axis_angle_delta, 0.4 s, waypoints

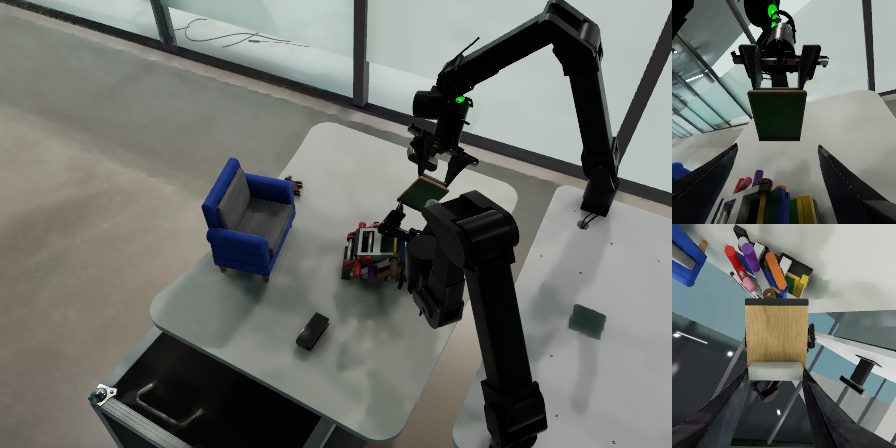R 308 -112 170, -15 92 -37, -82 -33 -46, 57. L 307 -43 125, 41 -91 -9, -82 -32 -47, 91. Camera 58 757 1024, 32 -58 -75, -88 -48 0

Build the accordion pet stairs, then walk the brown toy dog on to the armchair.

right position: 0.0 0.1 0.2; rotation: 0.97 0.25 0.01 0.8; gripper: 1.5
left position: 1.8 -3.7 -0.3; rotation: -0.92 -0.07 -0.39 1.4; gripper: 9.1
